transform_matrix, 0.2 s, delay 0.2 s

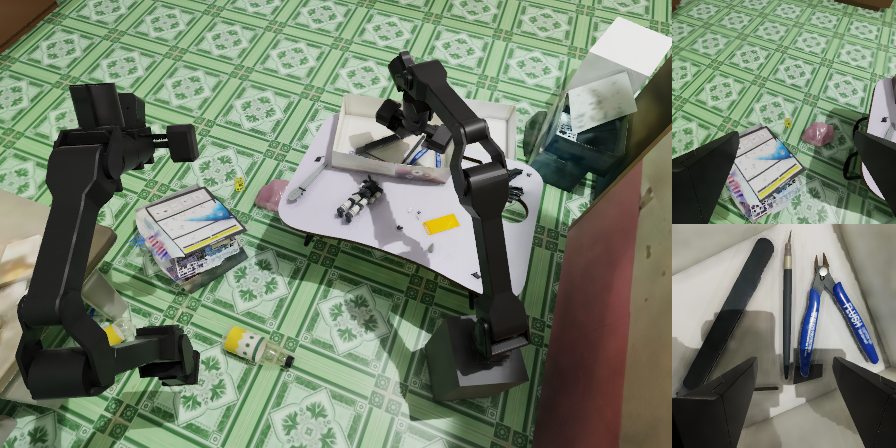R 499 -228 71, 18 -15 -97, -63 -78 0, 55. L 357 306 289, 77 -3 -64, -3 -100 1, 86. Camera -177 6 873, 49 -3 -87, -7 -100 -1
right matrix: 0.755 -0.630 0.180 0.499 -0.613 -0.776 -0.147 -0.228 0.232 0.001 -0.973 0.071; gripper: 0.055
left matrix: 0.642 -0.025 0.766 0.357 -0.007 -1.000 -0.027 0.306 0.767 0.012 -0.642 0.289; gripper: 0.086

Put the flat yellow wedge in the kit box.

right matrix: 0.755 -0.631 0.180 0.499 -0.613 -0.776 -0.146 -0.228 0.232 -0.001 -0.973 0.075
left matrix: 0.641 -0.024 0.767 0.357 -0.006 -1.000 -0.026 0.306 0.767 0.012 -0.641 0.289
